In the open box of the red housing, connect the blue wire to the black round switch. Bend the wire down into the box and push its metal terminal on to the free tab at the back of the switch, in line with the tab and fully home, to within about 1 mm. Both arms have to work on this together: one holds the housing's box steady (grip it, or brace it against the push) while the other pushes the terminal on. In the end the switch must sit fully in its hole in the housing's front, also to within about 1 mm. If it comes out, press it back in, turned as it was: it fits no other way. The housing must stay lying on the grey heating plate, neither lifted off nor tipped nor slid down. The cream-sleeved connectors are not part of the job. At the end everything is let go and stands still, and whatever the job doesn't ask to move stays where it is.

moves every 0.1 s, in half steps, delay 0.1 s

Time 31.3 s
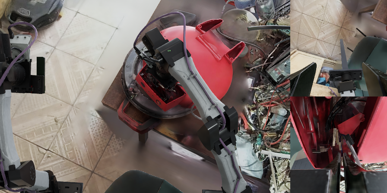C570 R519788364495599511571496571002 L414752351505590543600498493087

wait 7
R497500502503506501499
R495500503505512501499
R494500506508526502499
R494500509511536503499
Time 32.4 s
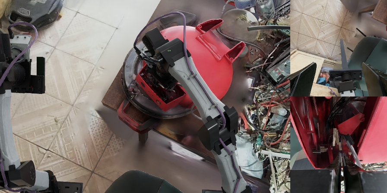C570 R519789364495599511572496569002 L414752351505590543600498493087

R493498511515544502499
R492494514518546503499
R493488516523548503499 L514502512500496496500
R496482516526550505499 L529506525497494490500
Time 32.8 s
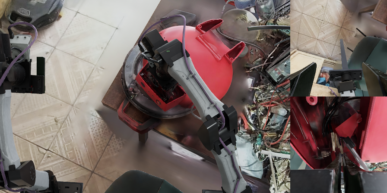C570 R518792363498599511584496554002 L414752351505590543600498493087

R497476518529550506499 L546512542495488484495
R494468518530548507499 L565514557493484481495
R494462520530538507499 L556508550497484483500
R494464518529538506499 L562504552499482482500
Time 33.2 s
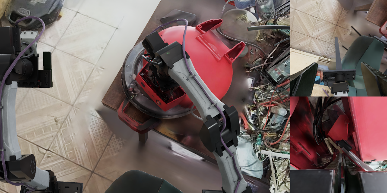C570 R519793363502599515594493534002 L422756357510592537600490498082

R494466518529538506499 L566504551499480479500
R491466517526534505499 L560500545500482481500
R491466517529536506499 L567508546498482480495
R493464516529538506499 L575508546495480480495
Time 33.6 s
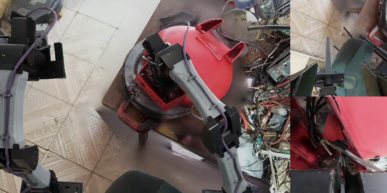C570 R519793363505598518597491522002 L429758362513593536599485505081

R493466516529532506499 L567506541497484483500
R493464516529534506499 L574510542496482481500
R494464518530538507499 L577512538493480481500
R494464518529534506499 L568506536496484481500
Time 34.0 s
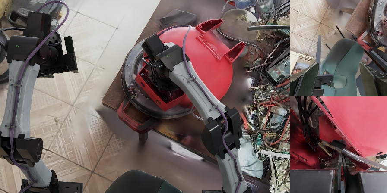C570 R519793363509597521599490508002 L439761367516593533597479512078

R494466518530536507499 L575510534496484481500
R494466518532538506499 L581516533493482481500
R493464516529532506499 L573510528495484484500
R496464516529534506499 L580514529492484484493
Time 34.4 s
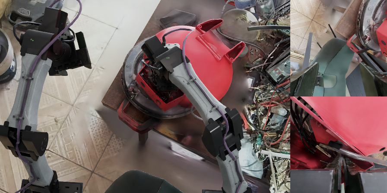C570 R519794363512596524599489491002 L451764371519594530594474520076

R495464515530538507499 L584516526491482482493
R497464514529534506499 L573514524493484485500
R497464514529536506499 L580518520491484485500
R498464513531538505499 L584520519491482485500
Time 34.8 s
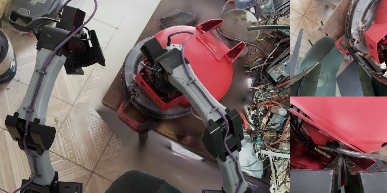C570 R519793364516595526597490479002 L460768373521594527592472526071

R500466512529534506499 L574514518492484486500
R500466512529534506499 L581520514489484486495
R500464512529538506499 L584522515489482486495
R500464512528532504499 L574520511490484487500
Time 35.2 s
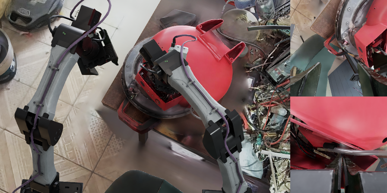C570 R519794364519594528593492464002 L470771375524594524589469534066

R500464512530536503499 L580524508490484487500
R502466508528536504499 L583524506490484487500
R504466507527534502499 L574520507490484487500
R508466505525534503499 L570520504491486489500
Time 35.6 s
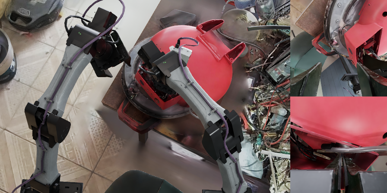C570 R519794364523593530587494451002 L481775375525595520586468541066

R508466505525534503499 L563518504491486489500
R509466504525532503499 L558516503492488491500
R507466503524526502499 L546512503493490492500
R508464502523526500499 L542510503493492492500
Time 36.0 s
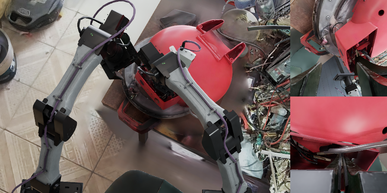C570 R519794364526592530580497440002 L488778375526595518583468546066

R508464502523526500499 L536510502496494493500
R510466501522526501499 L535510500496494493500
R510466501522524501499 L536508497494496494500
R509468499521520499499 L534510498494496494500
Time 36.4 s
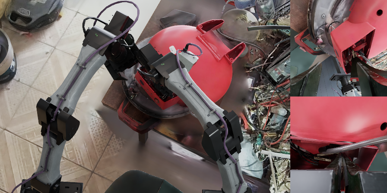C570 R519794364528591531574500433002 L491779375527595518581468549066

R511468498522526498499 L534512498494496494500
R511470495522534498499 L533512496494496494500
R511470495521530499499 L531508497497498495500
R510472494520528498499 L528506497497498495500
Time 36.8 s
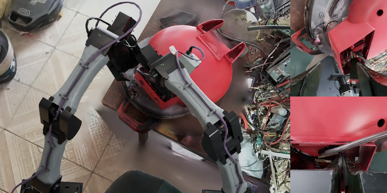C570 R520793364531590530565503424002 L492780375527595517580469551066

R509472492519524496499 L527504498
R509472492517518497499 L525502499
R508474493516512495499 L525500499499500494500
R509474495513508494499 L524500497499502494500
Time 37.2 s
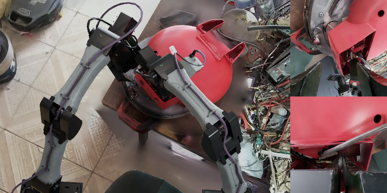C570 R519793364533589530558506419002 L492781375526595517580469552066

R509474495511506495499 L524500497499502494500
R509474495511504495499 L524500497
R510474497511504495499 L524500497
R510474497510502494499 L524500497
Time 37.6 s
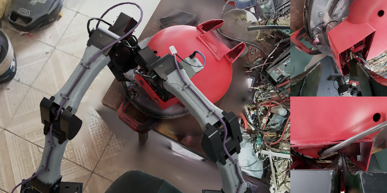C570 R519793364534589530557506418002 L493781375526595517580469552066

R510474497510502494499 L522500498
R510474497510502494499 L524500497
R510474497511502495499 L521500496
R510474497511502495499 L520500498
R509476495510502497499 L519498496
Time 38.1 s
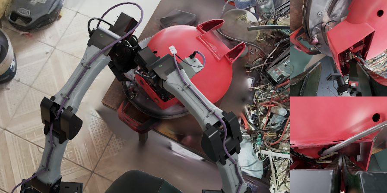C570 R520793364535589531557506418002 L493781375527595516579468552066

R509476495510502497499 L517498497
R509478495508502498499 L517498497
R509478495508502498499 L517498497
R509478495508502498499 L517500497
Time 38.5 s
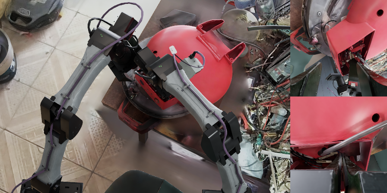C570 R520793364535588531557506418002 L493781375527595516579468552066

R509478495508502498499 L517500497
R509478495508502498499 L517500497
R509478495508502498499 L517500497
R509478495508502498499 L517500497
R507480496506502499499 L515500498
R508486498 L507500500
R506494499 L499502505
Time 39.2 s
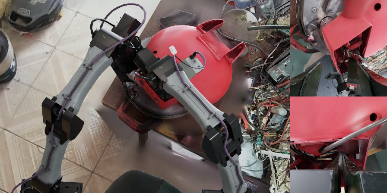C570 R520790364535587534557509418002 L497780374530594516580466550066

R506498499 L492504507
R506498499 L491504505
R506498499 L490504506
R506498499 L490504506
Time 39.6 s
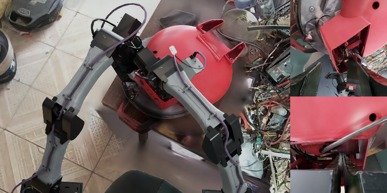C570 R520790364536587534557509418002 L497780374530594516580466550066

R505500497 L491508512499498503500
R505500497 L493512519502500503500
R502504496499504498499 L492524526
R501506497 L489532525499502505500
R501506497 L488528523499502505500
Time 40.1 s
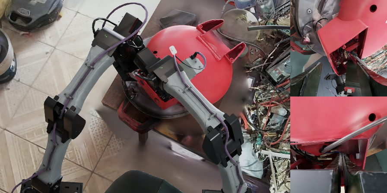C570 R520790364536587534555509417002 L498783376530594516580466550066

R501508497497504499499 L489526521500502507500
R500510496 L485522514500504507500
R500510496497504499499 L483522510498504508500
R498510497 L479520508498502508500
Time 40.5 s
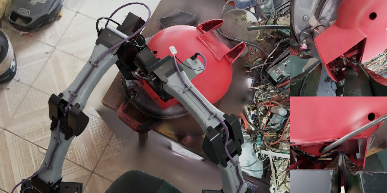C570 R520790363536587534554510416002 L499785378530594515580466550066

R498514497495504499499 L478524506495502508500
R498514497495504499499 L477526505495502508500
R498516497495504499499 L479526504495502508500
R496516498495504499499 L479526504495502508500
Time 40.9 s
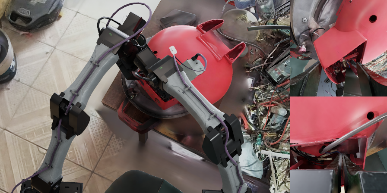C570 R520790363537587533552510415002 L500786378530594515580467550066

R493518497495504499499 L479526504495502508500
R495518499495502499499 L479526504495502508500
R495518499495500499499 L479524504495502508500
R495518499495500499499 L479522504495502508500
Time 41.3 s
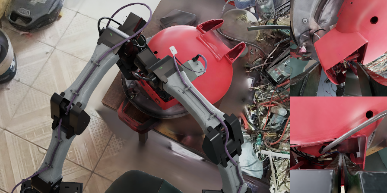C570 R521790363537587533551510414002 L500787378529595515580467550066

R493518500495500499499 L479522504495502508500
R493518500495500499499 L479518504497502507500
R493518500495500499499 L479514504497502507500
R493518500495500499499 L479512504499502505500
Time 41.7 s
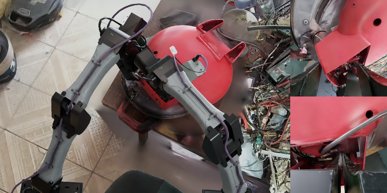C570 R521790363537587533550510414002 L500788378529595514581469550066

R493518500495500499499 L479512504499502505500
R493518500495498499499 L479512504499502505500
R493518500495498499499 L479512504499502505500
R493518500495498499499 L479512504499502505500
R493518500495498499499 L480512502497500507500
R493518500495498499499 L483508503
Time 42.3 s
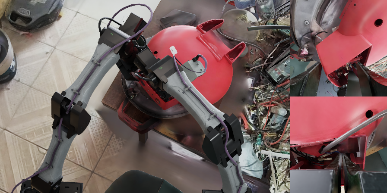C570 R521790363537587533550511414002 L499789379528595513581469549066

R493516500495498499499 L488506500
R496514500 L492504498
R496508500 L492504498
R496504500 L492504498
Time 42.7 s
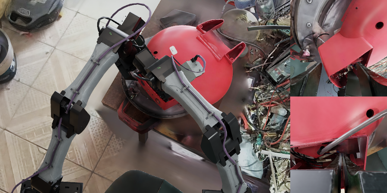C570 R520792363538587531551509414002 L498789379528595513581469549066

R497504502 L492504498
R496504500 L492504498
R496504500 L492504498
R497504502 L492504498
R497504502 L492504498
R496504500 L492504498
R496504500 L492504498
R497504502 L492504498
R497504499 L491504496500498504494
R497506499 L488506496501494506494
R498508497 L488504496501494506492
R498508497497498502499 L491488501505494504495
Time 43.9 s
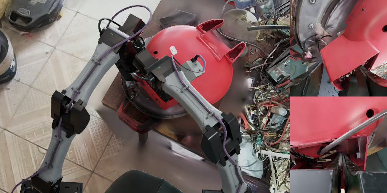C570 R520792363538587531551509414002 L498793378527596510582472550059

R500510496 L492476502507494503493
R499510494 L491476501507494503495
R499510494 L491476501507494503492
R500510496 L491476501507494503492
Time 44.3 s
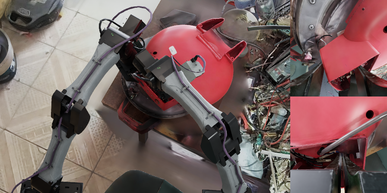C570 R520792363538587531551508414002 L498793378527596510582472550056

R500508496 L491476501507494503493
R498508497 L490476503507492503494
R498506497 L490478503507492503495
R498506497 L490478503505492501495
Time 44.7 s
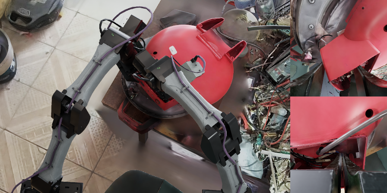C570 R520792362539587531551508414002 L498793378526596510583472549054

R498506497 L490478503505492501481
R498506497 L490478503505492501490
R498506497 L490478503505490501483
R498504497 L490480506504488502489
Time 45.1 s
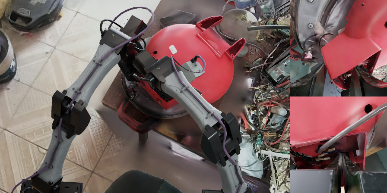C570 R520793362539587531551508414002 L498793377526596510584472547047

L490480506504488502489
L491480508505488501489
R501496497 L491480508503488501490
R501496497 L491480508503488501490
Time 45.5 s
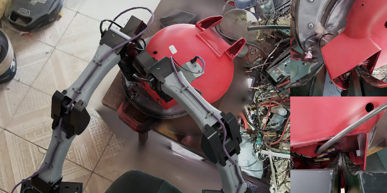C570 R520794362538587530551507414002 L498793377526596511584472547047

R502494499 L491480508504488502490
R502492499 L491480508505488501490
R501492497 L490480506505488501490
R501492497 L490480506503488501490
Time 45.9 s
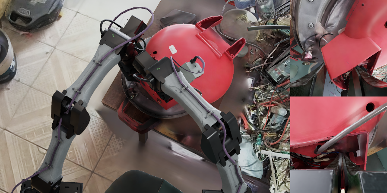C570 R520794362538587530552507415002 L498793377526596511583472547047

R502492499 L491480508503490501490
R502492499 L491480508504490502490
R502492499 L491480508504490500490
R502492499 L492478510504490500490
R502492499 L491480508503490501490
R501492497 L491480508504490502490
R501492497 L491480508505490501490
R501492497 L492478510504490500490
R501492497 L491480508503490501490
R501492497 L491480508503490501490
R501492497 L491480508504490500490
R501494497 L491478508504490500490
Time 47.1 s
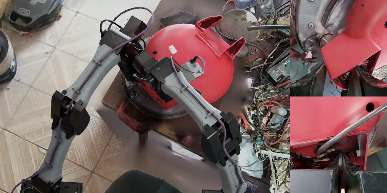C570 R520794362538588530552507415002 L498793377526596511583472548047

R499494498 L491480508503490501490
L491480508503490501490
L491480508504490500490
L491478508504490500490
L491480508504490500490
L491480508503490501490
L491480508504490500490
R500498500 L491480508504490500490
R499500498 L491480508504490500490
R498500497 L491480508504490500490
R496500498 L492480510504490500490
R491500494499500503499 L496478512504490500490
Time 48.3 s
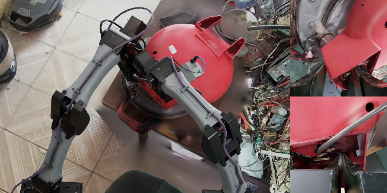C570 R520794362537588530552507415002 L498792377526596511583472548047

R488502491498498504499 L498478515506490499490
R484502489 L499478517508490498490
R480502486496498505499 L502478520509490495490
R476502484496496505499 L505478523509490495490
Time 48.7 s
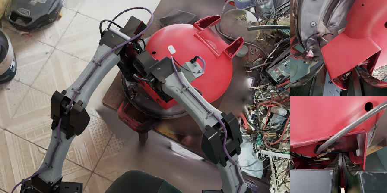C570 R520793362537588530552508415002 L497792377525596511583473549047

R472502482495496508499 L506478525510490494490
R469502479495496508499 L507476526510490494490
R465502477494496509499 L509476527512488493490
R463502473494496509499 L509476527512488493490
R460502473494496509499 L510476529512488493490
R459502471492496510499 L513476529511488491490
R458504469492494510499 L517476532512488488490
R458504469490494511499 L518476534513488487490
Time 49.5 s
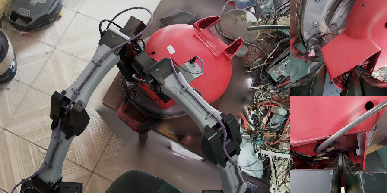C570 R518793361536588531552508415002 L497792377523597511583474550047

R457504468488494512499 L521476534513488487490
R455504464489494513499 L522474536512488486490
R452506463488494514499 L524474539514488485490
R451506462488494514499 L527474540514488485490
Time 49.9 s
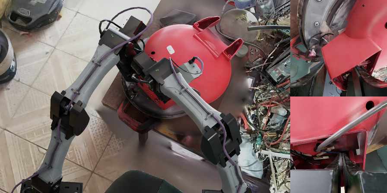C570 R518793361535588531552509415002 L496792377523597511583475550047

R450506460488494514499 L528474542516488483490
R450506460488494514499 L528474542516488483490
R450506460488494514499 L528474542516488483490
R451506462488494514499 L528474542516488483490
R451506462488494514499 L529474541515488482490
R500500500500500500499 L500500500500500500490
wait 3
R492502495 L502498503
R486502492498498504499 L504498507503498498490
R482504490496498505499 L507496508
R478504487497498507499 L509496511504496495490
R472506484495498508499 L510496513504496495490
R468506482494496509499 L511496514506496494490
R464506480495496510499 L513494518506494494490
R459506475493496511499 L516494518508494493490
R457506475493494511499 L517492520508494493490
R453506472491494512499 L518492522508494490490
R452506471492494514499 L519492524508494490490
R451506469492494514499 L520492525508492490490
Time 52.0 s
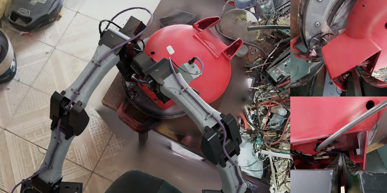C570 R517793361535588531552509415002 L496792376522597511583475550047

R451506469490494515499 L521492527510492489490
R448506468490494515499 L524490528510492489490
R447506467490494515499 L525490529510492489490
R446506465489492516499 L526490531512492488490
R443506464489492516499 L527490533511492487490
R442506462487492517499 L528488535511490487490
R439506462488492519499 L531488535512490486490
R439506462488492519499 L531488535512490486490
R438506460486492520499 L532488537512490486490
R500500500500500500499 L500500500500500500490
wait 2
R496500498
R491502494 L505500504
R486502492498498504499 L507498508502498496490
R482502490 L508496509
R477502486496498505499 L510496513504496495490
R474504483497496507499 L512496516506496494490
R469504479495496508499 L515494517508494493490
R463504478495496508499 L517494520508494493490
R458504474494494509499 L519492524508494490490
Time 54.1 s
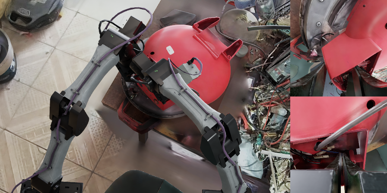C570 R517793361535588531553509415002 L495792376522597512583475550047

R458504474495494510499 L523492526508494490490
R454504470493494511499 L524492528510492489490
R450504467493494511499 L526490531512492488490
R447504467493494511499 L527490533512492488490
R446504465491492512499 L530490534512490486490
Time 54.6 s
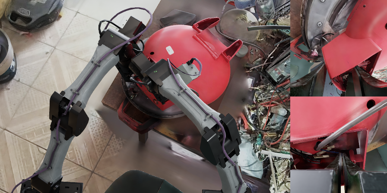C570 R516793360535588532552510415002 L495792376521597512583476550047

R448504464491492512499 L532488534512490486490
R448504464489490513499 L534488538511490484490
R448504464489490513499 L537488538513490483490
R447504462488490514499 L538488540513490483490
